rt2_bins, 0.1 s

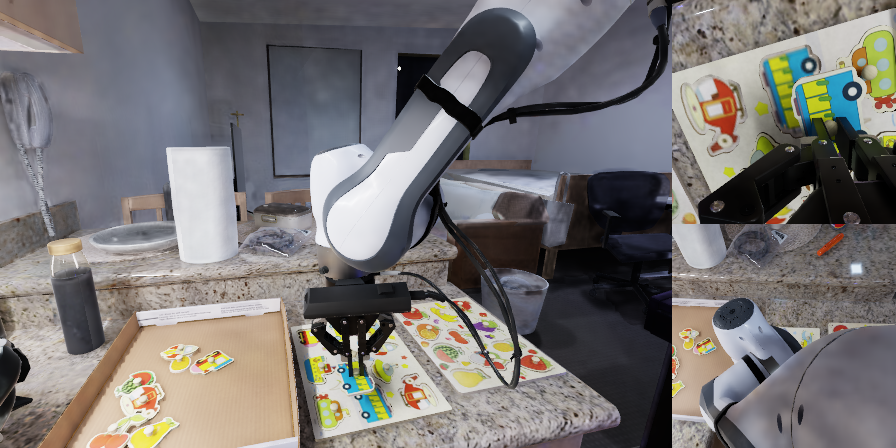R 406 190 60, -2 -6 -100, 44 90 -6, 12. Camera 10 421 413, 87 -43 -25, -44 -90 0

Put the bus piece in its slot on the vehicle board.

0 128 127 123 128 128 129 255
